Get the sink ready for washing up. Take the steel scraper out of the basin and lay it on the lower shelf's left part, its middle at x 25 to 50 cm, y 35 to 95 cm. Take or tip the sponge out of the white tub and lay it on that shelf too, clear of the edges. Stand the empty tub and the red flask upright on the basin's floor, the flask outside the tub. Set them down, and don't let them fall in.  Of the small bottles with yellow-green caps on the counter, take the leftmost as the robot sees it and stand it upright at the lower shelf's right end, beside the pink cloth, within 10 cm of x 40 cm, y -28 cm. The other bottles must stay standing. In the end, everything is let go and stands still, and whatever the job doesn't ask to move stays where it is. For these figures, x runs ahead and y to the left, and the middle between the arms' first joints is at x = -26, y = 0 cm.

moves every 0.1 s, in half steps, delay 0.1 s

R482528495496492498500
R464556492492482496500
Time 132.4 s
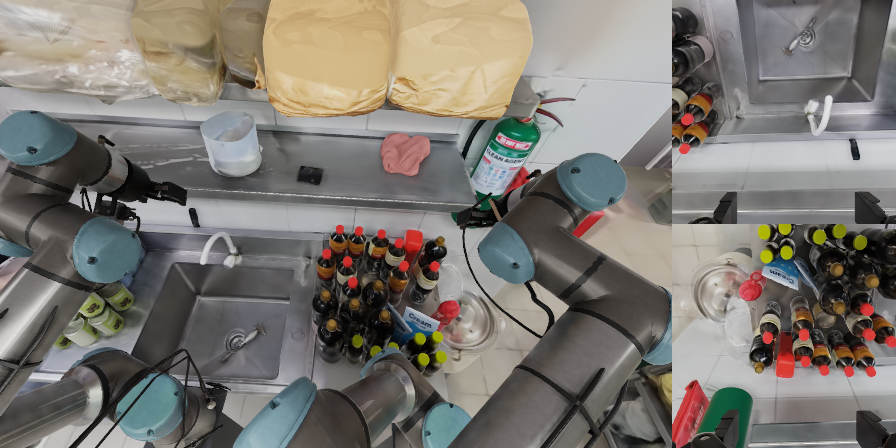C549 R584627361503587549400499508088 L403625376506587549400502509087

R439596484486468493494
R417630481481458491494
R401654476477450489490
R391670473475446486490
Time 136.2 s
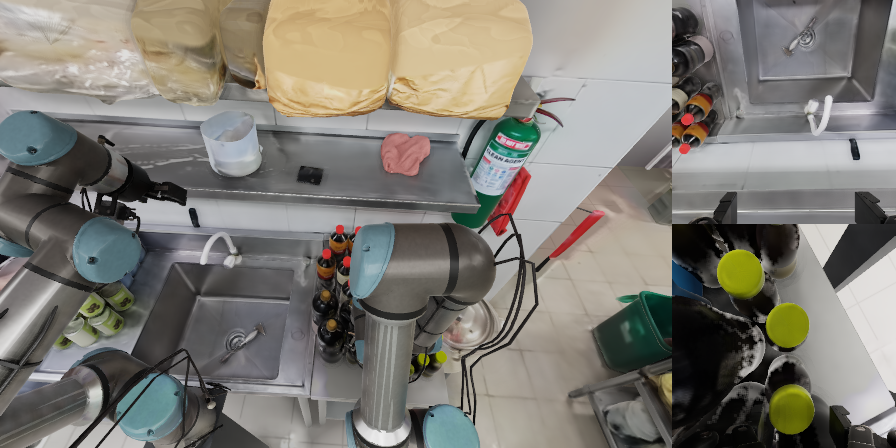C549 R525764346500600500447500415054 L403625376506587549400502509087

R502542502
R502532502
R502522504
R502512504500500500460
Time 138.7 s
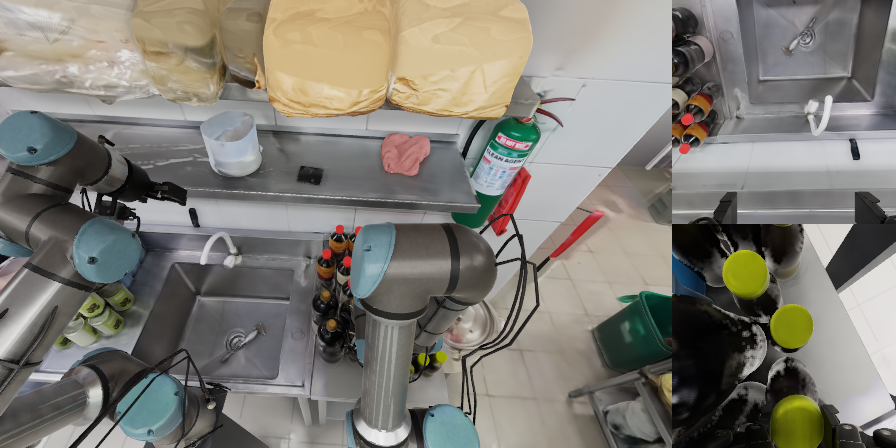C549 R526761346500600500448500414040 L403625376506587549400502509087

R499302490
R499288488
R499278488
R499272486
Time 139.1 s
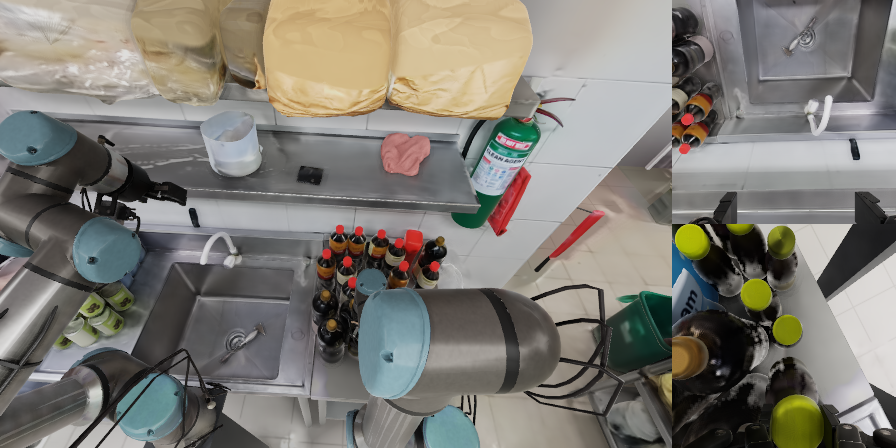C549 R526743346500600499448500414040 L403625376506587549400502509087

R499270486 L530492494506508498500
R501268486 L561486488514516495500
R503268488 L608474477525528492500
R507268488 L646466469533538488500
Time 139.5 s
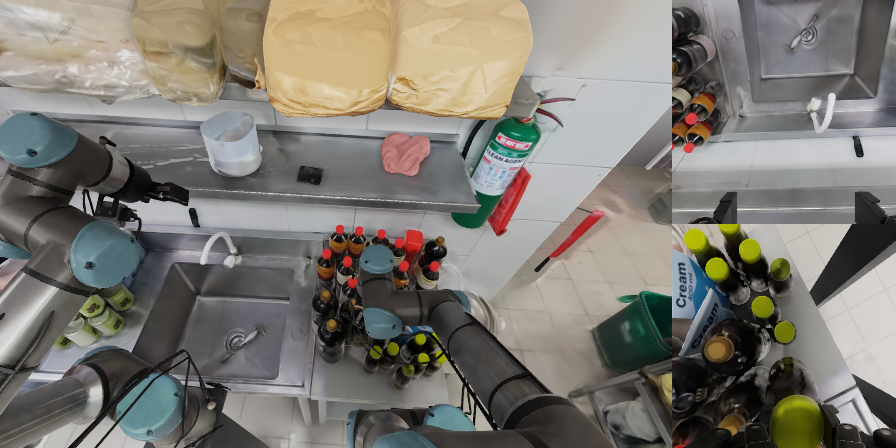C549 R526713345500600500448500414040 L406625375508586551401503512087

R512268493 L675460463539544486500
R516268495 L691456458543548485500
R520268499 L701456453543550485500
R524268502 L706456449543550483500
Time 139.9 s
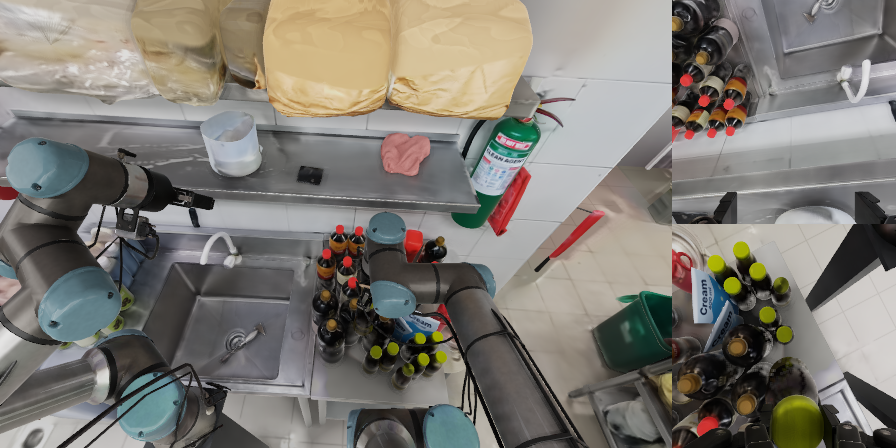C549 R527685345500600499448500414040 L425620371522577560404504529087

R528270504 L708458443541550483500
R530270506 L708460439539548482500
R530270508 L708462435537546480500
R532272508 L709466431535542480500
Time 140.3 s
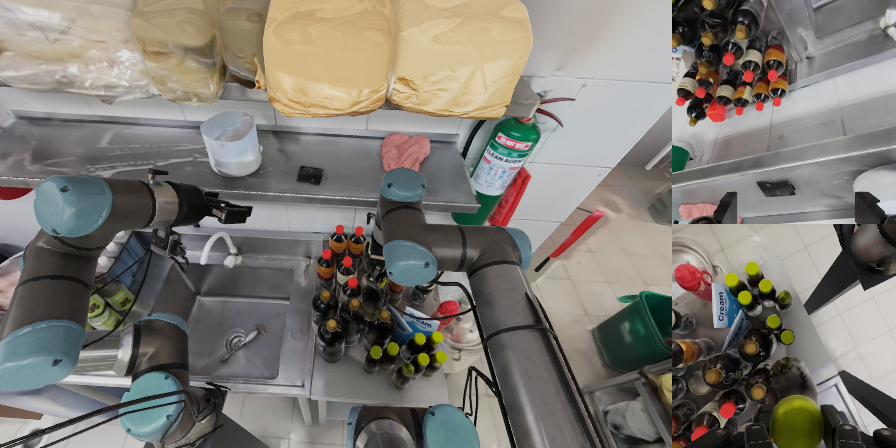C549 R530658346500600500448500414040 L450615365539564566413503549087

R532272508 L707470425533540480500
R532274508 L707472421529538482500
R532274508 L706476415527536482500
R532274508 L704482413523534483500
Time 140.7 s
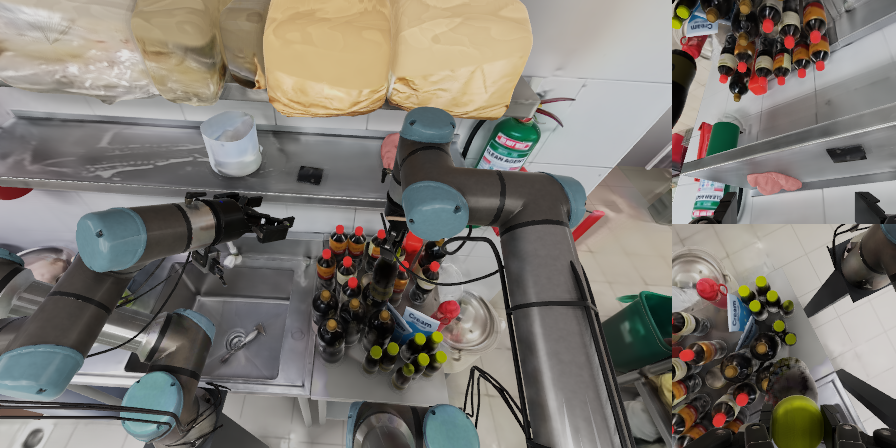C549 R534631347500600500448500414040 L475611357555550566423502563087

R530286508 L702486410521532483500
R528300506 L700488408519530483500
R522334505 L686492413517526483500
R518366503 L673494419515524485500
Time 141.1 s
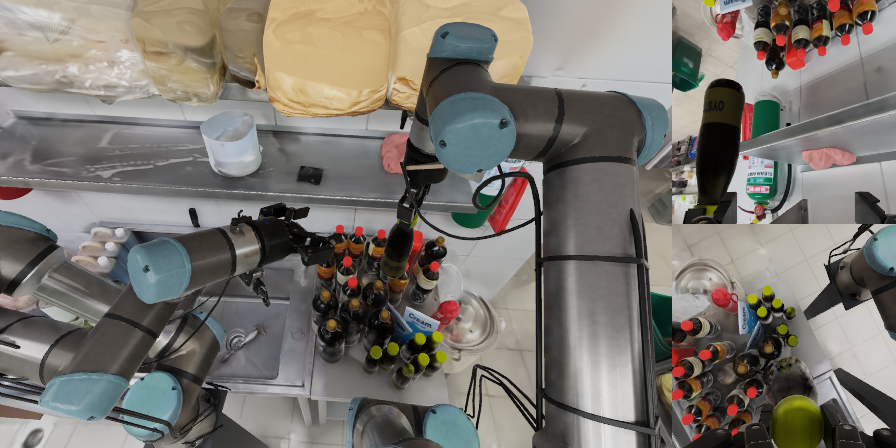C549 R537605349500600500448500414040 L499609347567540562432501573087

R512410501 L640496433513518487500
R506444498 L614498445511516491500
R504470498 L576500463506510494500
R502484498 L548500477504506496500
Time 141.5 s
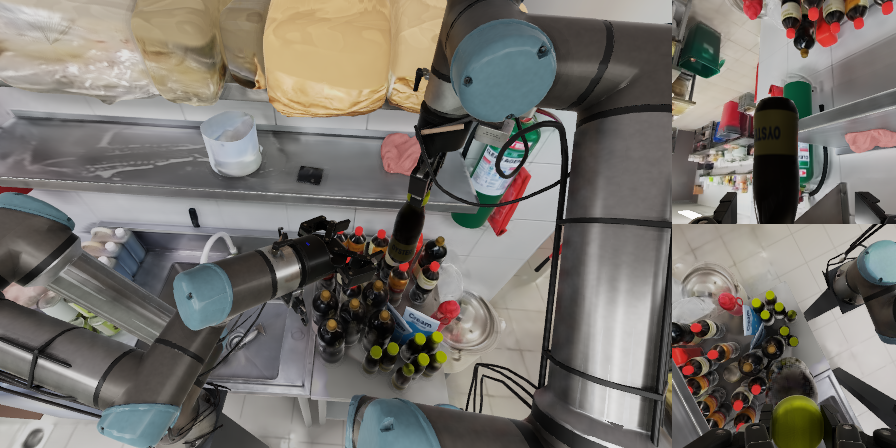C549 R539592349500600500448500414040 L517608338575533558439500579087

R500492498 L527500488
R500496496 L514498493
L506498496
L504498498
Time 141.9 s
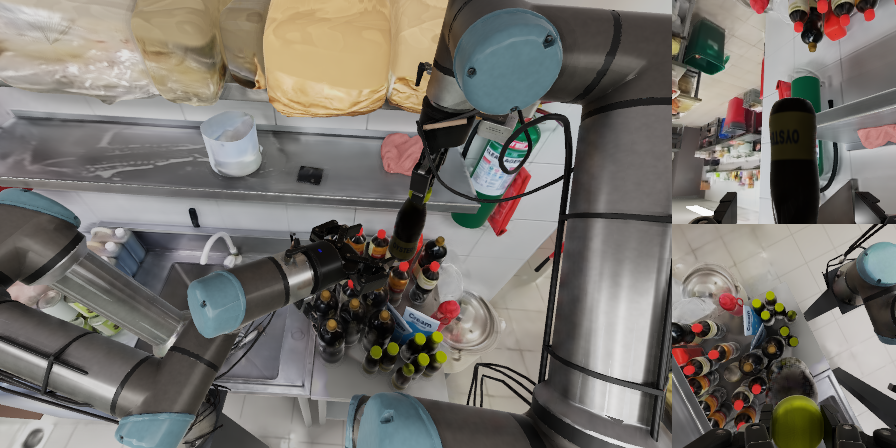C549 R539591349500600500448500414040 L521608336576531557440500580087

hold
hold
hold
hold
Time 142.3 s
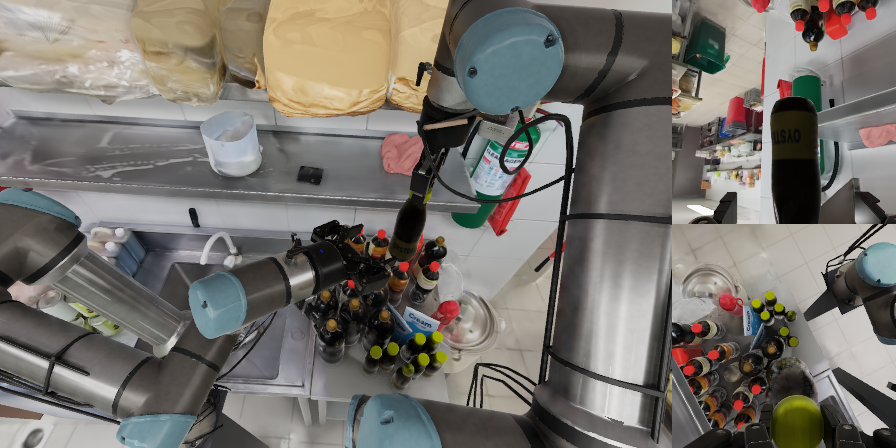C549 R539591349500600500448500414040 L522608336576531557440500580087

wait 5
L517508517
L534516532
L553524547
L565528556
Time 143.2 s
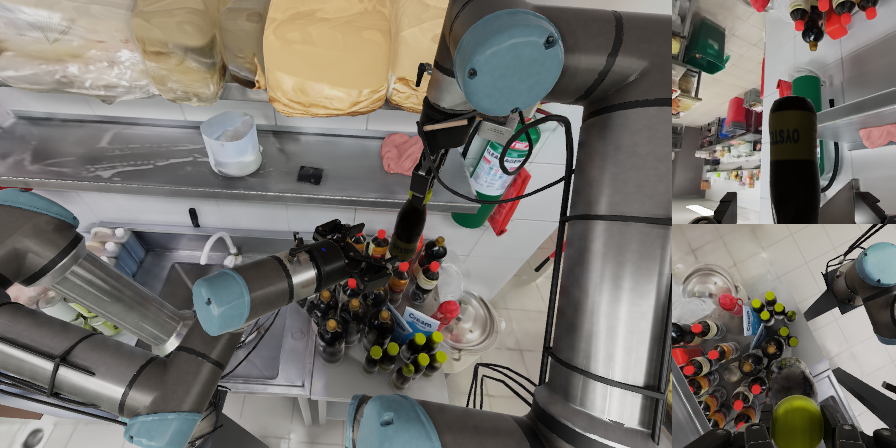C549 R539591349500600500448500414040 L523609337576531557440500580087

L567528556
L565528554
L563526550
L559524548
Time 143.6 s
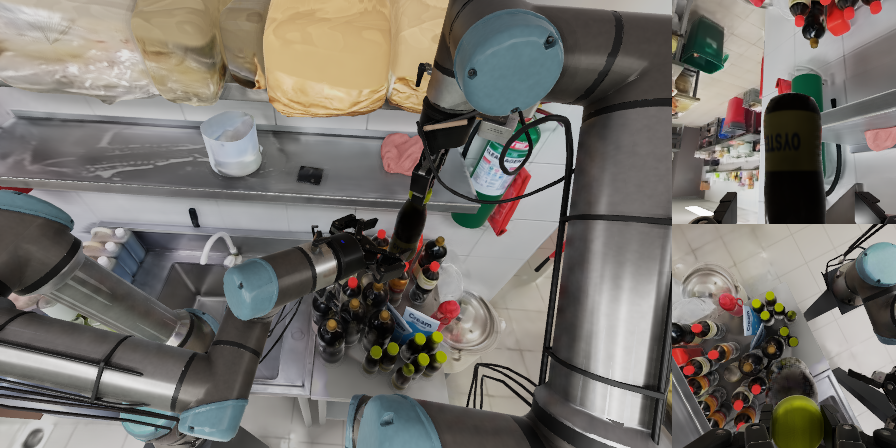C549 R539591349500600500448500414040 L530612343576531557440500580087

L555522544
L552520539
L538516528
L525510518
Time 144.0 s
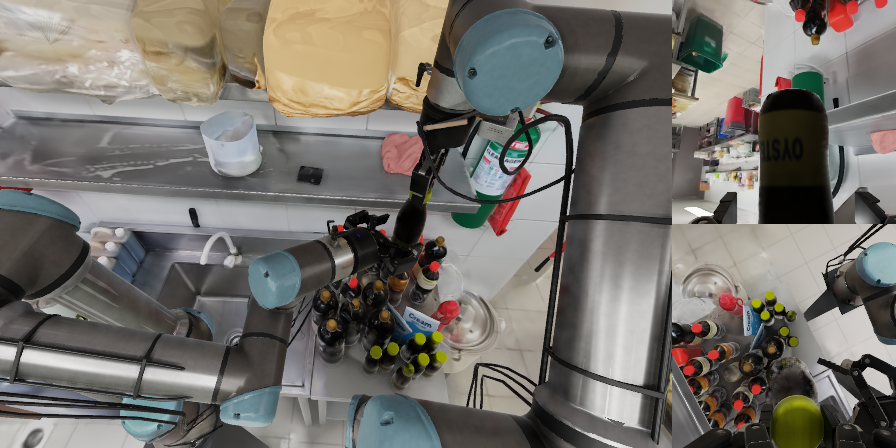C549 R539591349500600500448500414040 L537615349576531557440500580087

L515506509500500500460
L508502504500500500460
L504502502500500500460
hold
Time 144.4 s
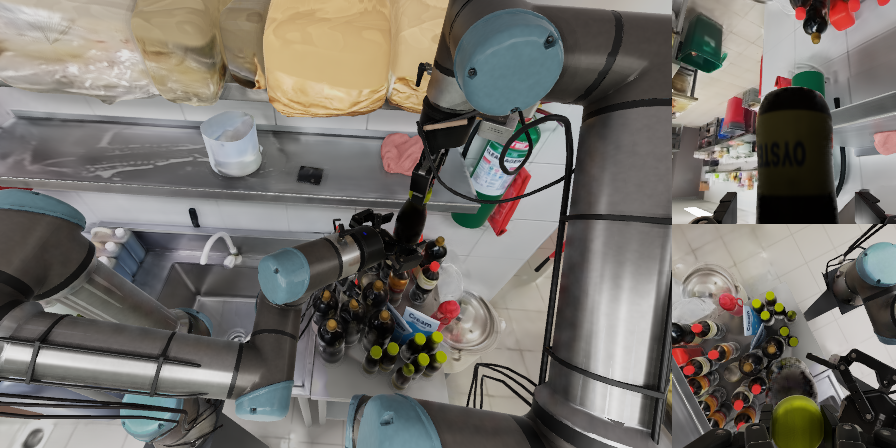C549 R539591349500600500448500414040 L540616351576531557440500580083

L502500500500500500460
L500500500500500500460
L500500500500500500460
L500500500500500500460
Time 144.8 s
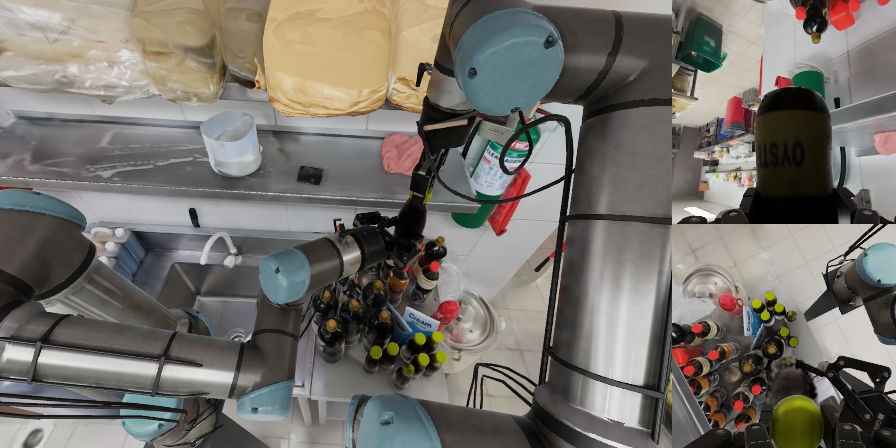C549 R539591349500600500448500414040 L540616351576531557440500580061

L500500500500500500460
hold
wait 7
R498500500500500500531
R498500500500500500531
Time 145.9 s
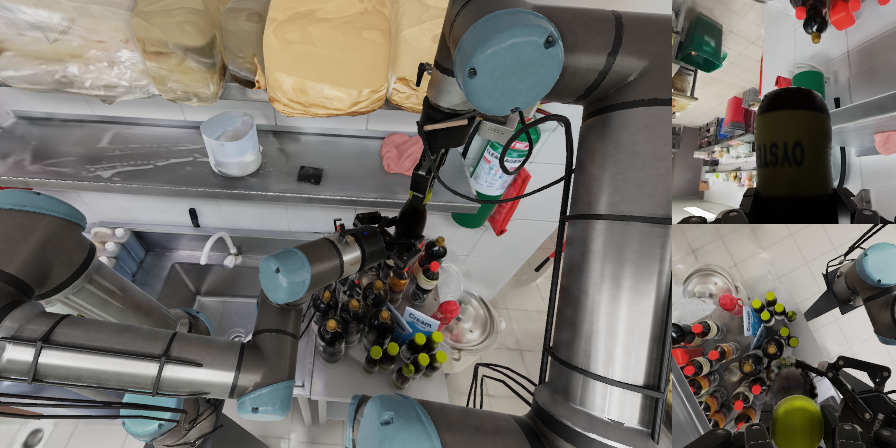C549 R539591349500600500448500414040 L540616351576531557440500580061

R498500500500500500531
R498500500500500500531
R500500500500500500531
R502500500500500500516
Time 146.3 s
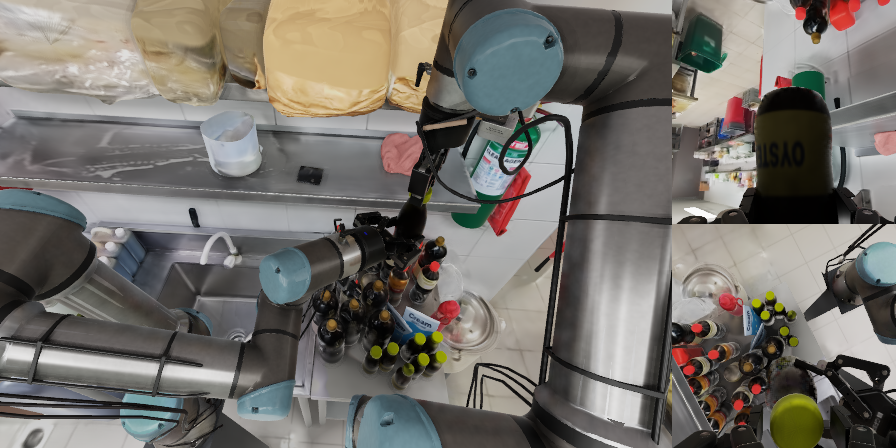C549 R539591349500600500448500414062 L540616351576531557440500580061

hold
hold
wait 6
R498468498
R498436498
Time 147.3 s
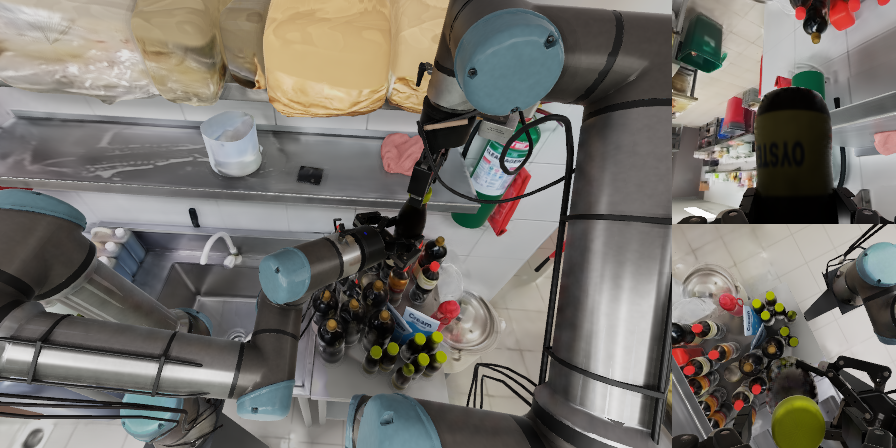C549 R539590349500600500448500414071 L540616351576531557440500580061

R497402486
R496378476
R496384470 L514500529
R496396468 L529500556500496500490
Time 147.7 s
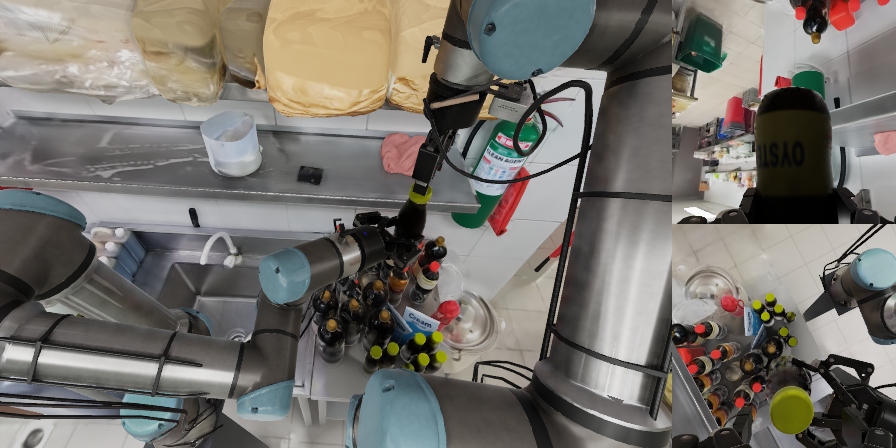C549 R539582348500600500448500414071 L540616351576531557440500580061

R498430476 L550498595500494500490
R499456484 L564498626500492500490
R499478492 L575498647500490500490
R500490496 L580498659500490500490
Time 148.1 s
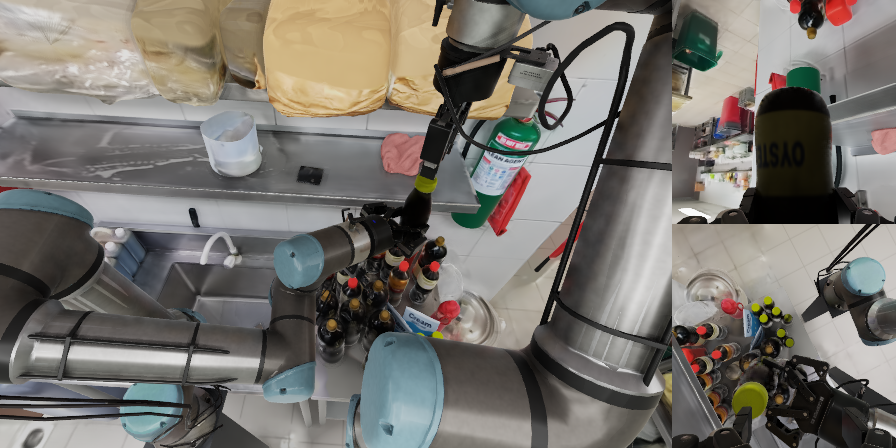C549 R539570344500600500448500414071 L545616361575531558438500579061

R500496500 L582498667502488500490
L584500670502488500490
L583500672500488500490
L583500672500488500490
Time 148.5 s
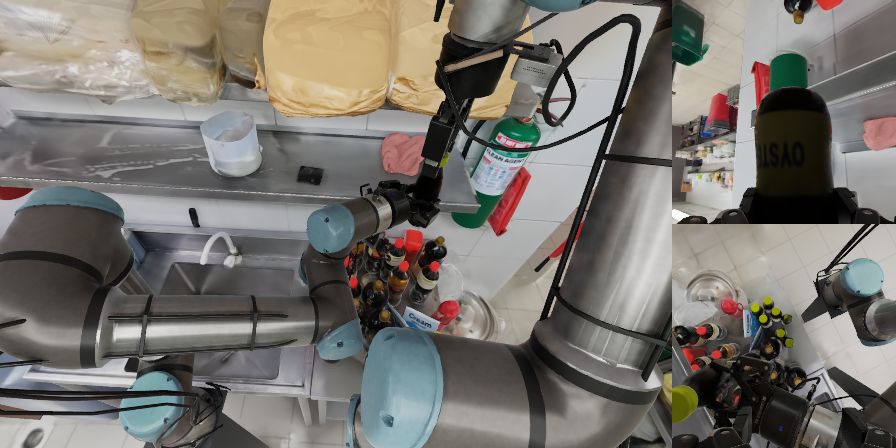C549 R539569344500600500448500414071 L555616380572531562435500576061

L583500672500490500490
L583500672500490500490
L582500669500490500490
L582500667500490500490
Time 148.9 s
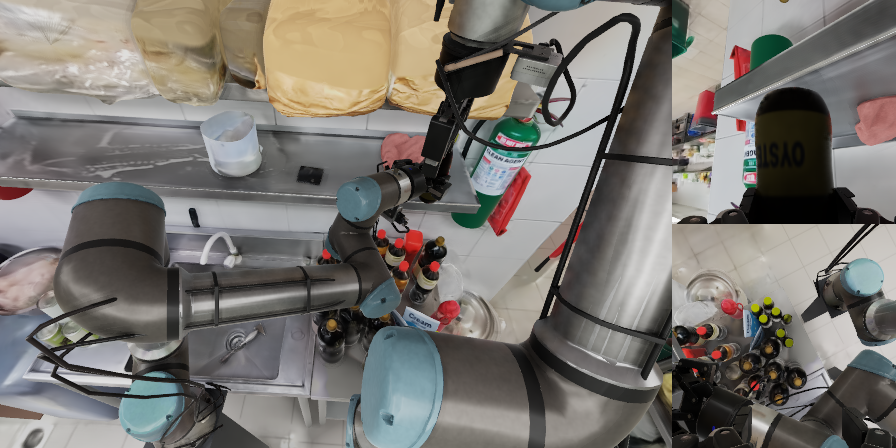C549 R539569344500600500448500414071 L565616400569531565431500573061

L571504647500490500490
L562506628500490500490
L544514593500494500490
L532522566
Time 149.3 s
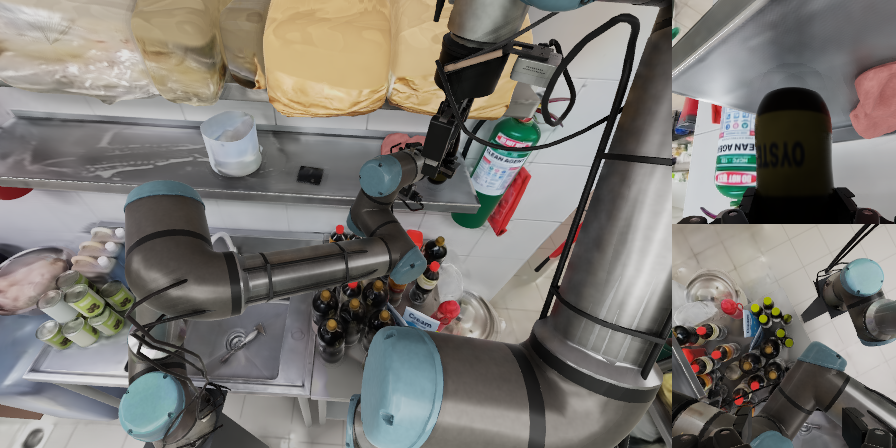C549 R539570344500600500448500414071 L573616416567531568429500570061

L520530539
L511534523
L505526512
L502518506
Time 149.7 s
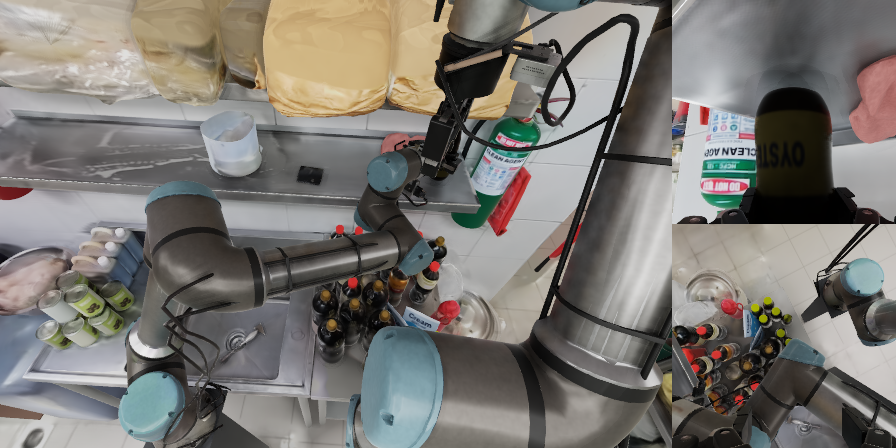C549 R539570344500600500448500414071 L577619424566531569428500569061

L500512504
L500508502
L500504502
hold
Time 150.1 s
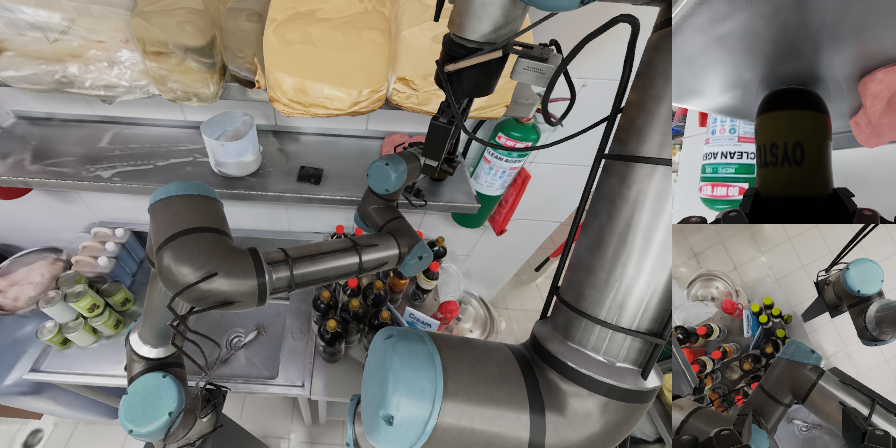C549 R539570344500600500448500414071 L577620424566531569428500569061

hold
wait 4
L500500500500498500526
L500500500500498500526
L500500500500498500526
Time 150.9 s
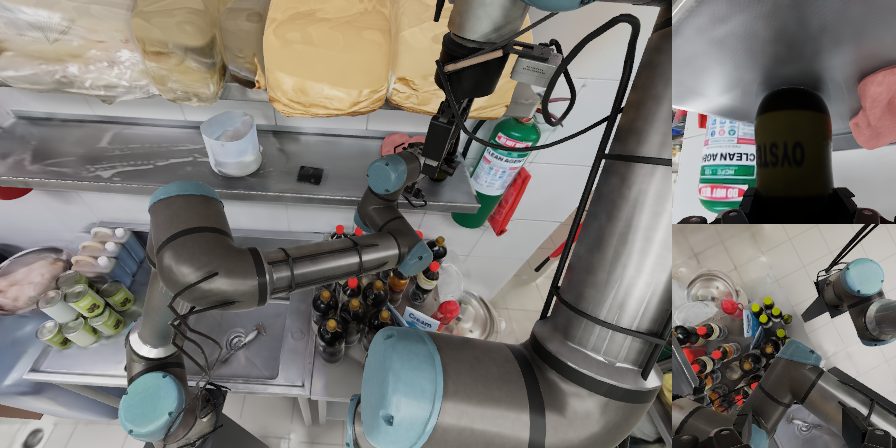C549 R539569344500600500448500414071 L577621425565531569428500569061

L502500498500500500526
L502500498500500500526
L502500498500500500512
hold
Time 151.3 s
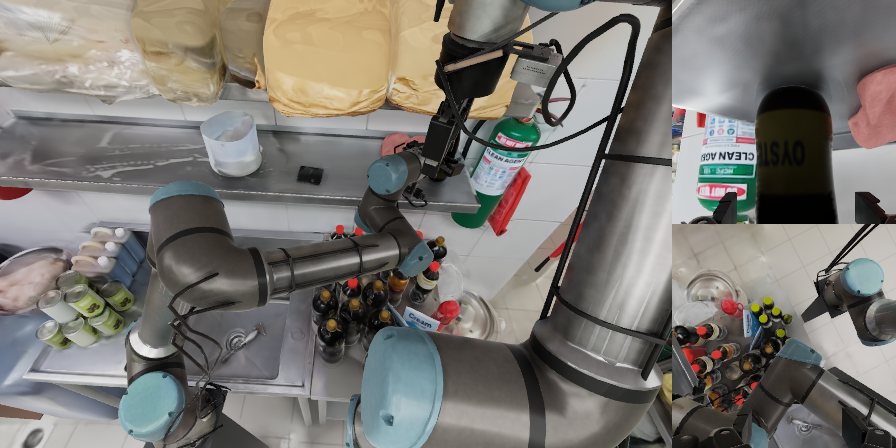C549 R539569344500600500448500414071 L577621425565531569427500568087

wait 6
L477492479
L457480457
L432470432
L413458412
L390456401500496500500
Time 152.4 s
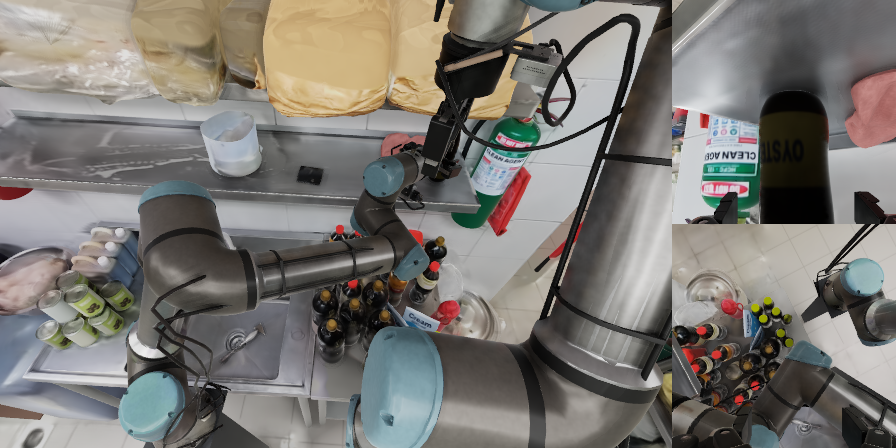C549 R539569344500600500448500414071 L573619420565531569427500568087

L370456396498492500500
L349458390498486502500
L333460387498482502500
L318460392498478502500
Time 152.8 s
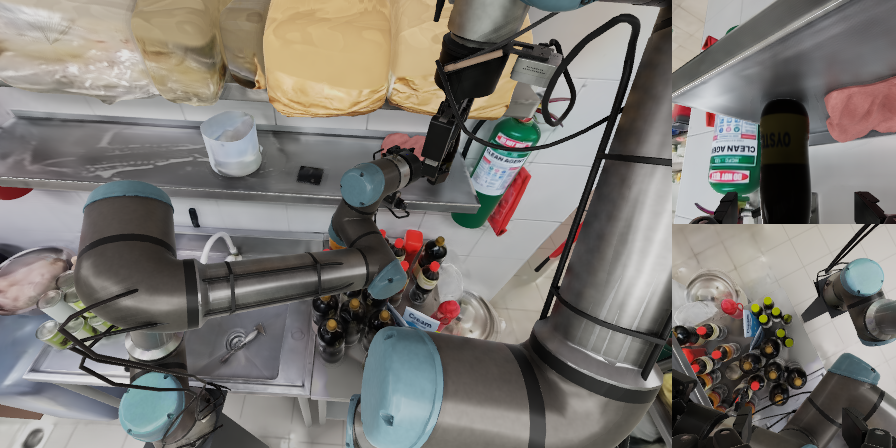C549 R539569344500600500448500414071 L559614408563532571425500566087

L308462398498474502500
L297464421498472502495
L289466441498468502495
L283470472500466500484
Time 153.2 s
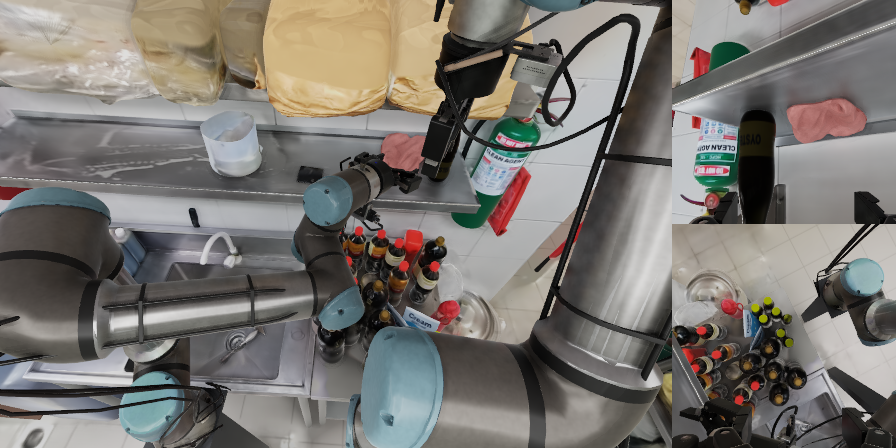C549 R539569344500600500448500414071 L537609396555533577419500558087

L280474498502464500484
L280478528504462498477
L283480548504460498479
L284484565504460498476
